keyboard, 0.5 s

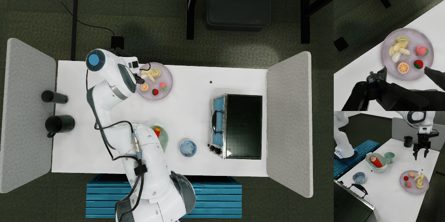R -141 850 231, 19 97 15, 81 -6 -59, 83. Camera 1065, 3 100 4, 100 -3 0

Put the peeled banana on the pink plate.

> x1
